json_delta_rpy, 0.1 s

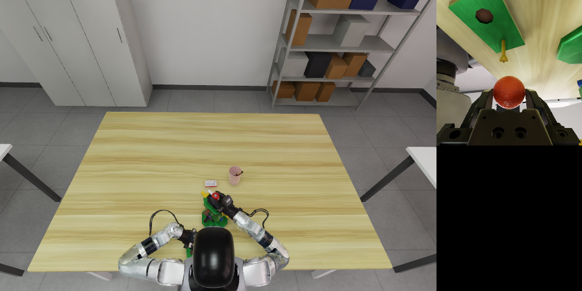R 314 1 248, 71 71 0, -71 71 1, 33. L 150 54 95, -13 -72 -68, 97 -22 4, 42. Camera -130 5 1116, 65 -2 -76, 0 -100 3

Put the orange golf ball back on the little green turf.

{"right": {"grip": 0.00}, "left": {"position": {"x": 0.3, "y": 0.7, "z": 0.1}, "rotation": {"roll": 0.1, "pitch": 0.2, "yaw": -0.2}, "grip": 0.00}}
